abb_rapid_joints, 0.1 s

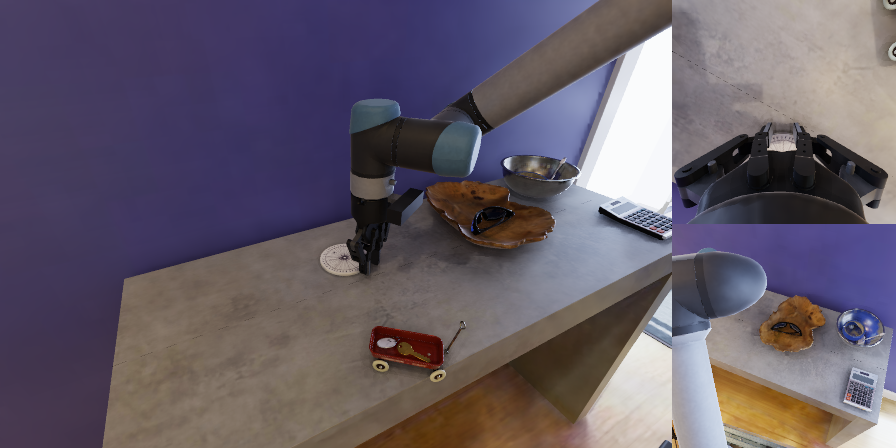R joints -152 -43 83 -130 -90 183, 561 455 23, 0 0 -100, -42 91 0, 32. Camera 143 768 427, 74 -42 -52, -51 -86 -3
MoveAbsJ [-151.7,-42.5,83.0,-130.2,-89.9,183.4], vmax, fine, tool0;
g_MoveTo 31.7;

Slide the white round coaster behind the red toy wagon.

MoveAbsJ [-151.8,-40.9,79.5,-128.3,-89.9,183.3], vmax, fine, tool0;
g_MoveTo 31.8;
